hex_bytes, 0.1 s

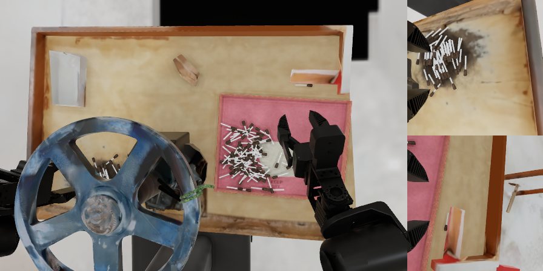R 121 788 21, -16 72 68, 99 7 15, 52. L -387 780 -115, 25 97 -5, 19 0 98, 52. Camera 874, -11 99 -2, 99 11 0

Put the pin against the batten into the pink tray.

7EE8188237CA72283073480080080080080080071E
